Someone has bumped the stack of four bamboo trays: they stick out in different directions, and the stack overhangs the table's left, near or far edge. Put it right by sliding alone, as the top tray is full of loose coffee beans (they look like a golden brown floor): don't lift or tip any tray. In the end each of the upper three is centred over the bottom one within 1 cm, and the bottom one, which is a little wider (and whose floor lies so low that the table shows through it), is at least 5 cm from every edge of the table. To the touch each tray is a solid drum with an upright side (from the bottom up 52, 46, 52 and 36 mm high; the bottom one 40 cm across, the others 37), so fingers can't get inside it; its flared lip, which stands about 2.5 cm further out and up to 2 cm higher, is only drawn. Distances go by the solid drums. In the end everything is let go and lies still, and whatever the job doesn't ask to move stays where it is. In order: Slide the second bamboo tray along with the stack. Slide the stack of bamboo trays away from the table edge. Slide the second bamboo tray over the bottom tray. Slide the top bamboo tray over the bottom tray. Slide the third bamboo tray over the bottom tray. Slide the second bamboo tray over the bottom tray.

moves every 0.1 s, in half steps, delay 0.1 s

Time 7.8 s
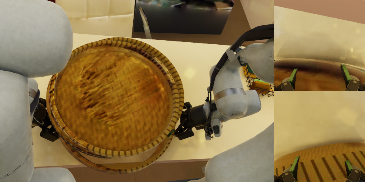C554 R587731367430572498489486402088e614573332 L494732356567573512468513594088e468574312

R498498496 L497498490
R498498496 L497498490
R505498488498502500500 L494496478498494498500
R511496479496506502500 L492492469498490496500
R510496469494510502500 L497486460498484494500
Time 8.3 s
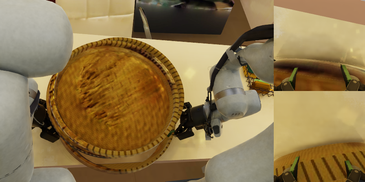C554 R587731367430572498489486402088e614573332 L494733355567573512467514593088e468574312

R509494461494512502500 L499478458497480492500
R504492466494514502500 L508474467499482492500
R496488472496512502500 L515468479502484494500
R491486485498510502500 L520466495504490494500
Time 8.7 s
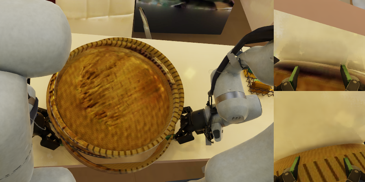C554 R587732363430571498485482403088e614573332 L494734349567573515460518590088e468574311

R485484493500506502500 L522468502504494496500
R488484501 L523470516504498496500
R488484507502504500500 L522472527504502496500
R495484516502508500500 L519474541504504496500
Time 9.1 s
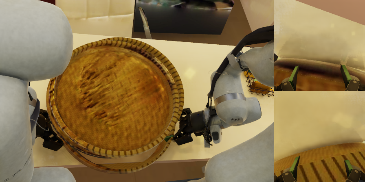C554 R586732362429570499483482403088e614573332 L496733349567572517458518589088e469573310

R498486524502508500500 L516476557504504496500
R501486538502512500500 L515478575502508496500
R502486552502514500500 L520480585500512496500
R504486560500516500500 L523484597498512494500
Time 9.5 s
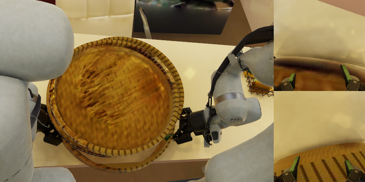C554 R586731364429570501480482404088e614573332 L495731355567572518460515590088e469574310

R507488564500516500500 L527488604496514494500
R507490566498516500500 L530492606496514494500
R509492564498518500500 L532494606496516494500
R508496562496518500500 L533494604495514492500
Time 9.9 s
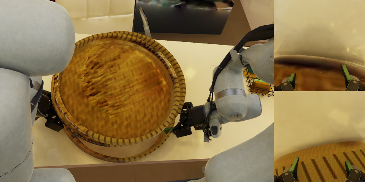C554 R587730372429571507475484405088e614573332 L495730368567573514465514593088e469576315

R508498560496518500500 L533494602493514492500
R505502546496512500500 L531494576493512492500
R505504542494512500500 L529494570493510492500
R507506538494510500500 L527494564493510492500
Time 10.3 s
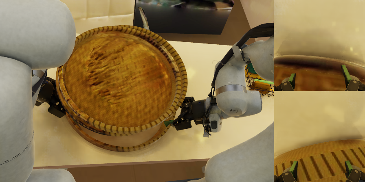C554 R588729378430570511469485406088e614573333 L496731379568573511470514594088e468579320

R507506538494512500500 L524492562493508492500
R506506532494510500500 L524492550494506494500
R506506530496508500500 L523492546494506494500
R506506526496508500500 L521492541494506494500
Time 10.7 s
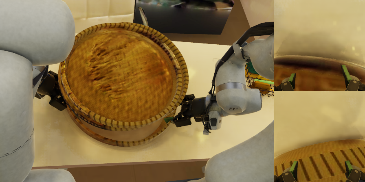C554 R588729381430571513467484407088e614573334 L497731384568572509473514595088e468581323

R506506526496508500500 L521492539494506494500
R506506524494508500500 L521492537494506494500
R508506524494508500500 L519492535494504494500
R508506524494508500500 L517492535492504495500
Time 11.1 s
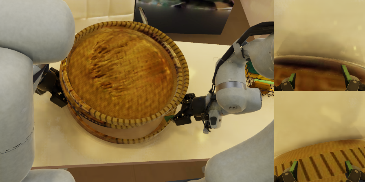C554 R589729383431571514465484408088e614574334 L497731388569572508475514596088e468582324

R508506524496508500500 L517492535492504495500
R508506524496508500500 L516492533492504495500
R507506520496506500500 L516492529494504494500
R507506518496506500500 L516490523494504496500
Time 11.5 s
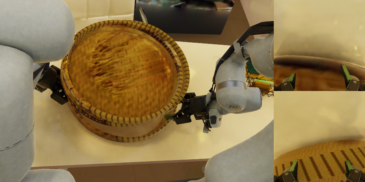C554 R589729384431571515464484408088e614574335 L497731390569572507476514596088e468583326

R505506516496504500500 L515490519494502496500
R505506514496504500500 L513490515494502496500
R505506514496504500500 L513492515494502496500
R505504514 L513492515494502496500
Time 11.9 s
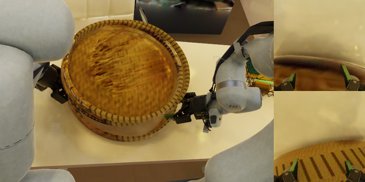C554 R590729385431571515463484408088e614574335 L498731391569572506476514596088e468584326

R503502512 L513490513494502496500
R500502506 L511492509494500496500
L508492505
R496498496 L506492500
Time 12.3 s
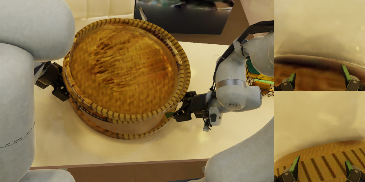C554 R590730387431571516462483409088e614575336 L499731393570572504477517596088e468584327

R496498494 L504492498
R496498494 L504492498
R496498494 L504492498
R496498494 L504492498
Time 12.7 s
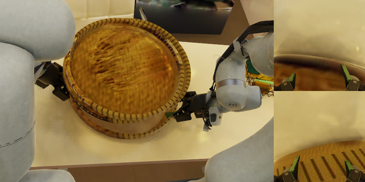C554 R591730387431571516462483409088e614575337 L499731393570571504477517596088e468585327

R496498494 L504492498
R496498494 L504494498
R496498494 L504494500
R496498494 L504494500
R496498494 L504494500
R496498494 L504494500
R505498490 L494494496
R515498487 L481494493
R535494485500496500500 L455490481502500502500
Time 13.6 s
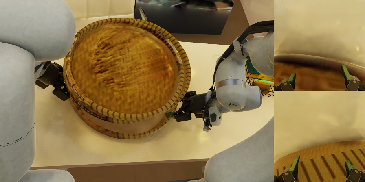C554 R590730387431571515462483409088e614575337 L499730393571571503477518596088e468584327

R557492486500494498500 L428486471500496504500
R575490489502494496500 L405484463503494508500
R581478518505484490500 L412472446501488518500
R578466549509476487500 L433460431500484524500
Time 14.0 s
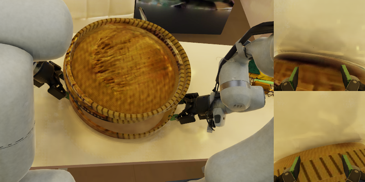C554 R596730384431571511467482407088e616575336 L492728392571571504475519595088e467582324

R560464558509478487500 L455462429500486524500
R553458572511474485500 L471456424498484530500
R551456575511470483500 L478454421498482534500
R547460565511474485500 L481464429498484532500
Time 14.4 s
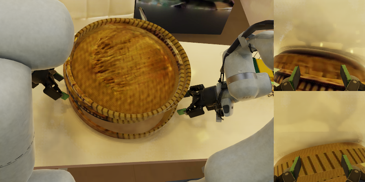C554 R601726392433574504478486403088e617575336 L490722387566575507468519593088e469577316

R547458573511474485500 L483462427500484534500
R546458577511470483500 L481460425501482536500
R543464569509474485500 L475466432500484534500
R540466579509472483500 L479460431500482534500
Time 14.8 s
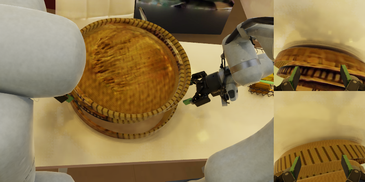C554 R605721401438578498492491401088e617575336 L493715381556582510458518589088e473570302

R538468584509470483500 L479456431502482534500
R537476576507472483500 L476464438502484532500
R528478582507470483500 L482460439504484534500
R520482587507468481500 L484456441505482536500
